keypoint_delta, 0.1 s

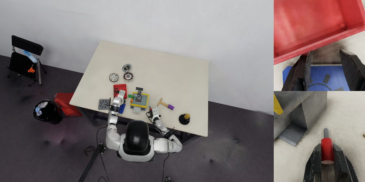R 142 1181 462, -27 37 89, 96 1 29, 17. L -105 1180 547, 13 89 43, 96 -2 -27, 39. Camera 1193, 2 88 48, 100 -2 0

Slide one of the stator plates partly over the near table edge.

R500500500516500505484500495 L499506491494502499503501498
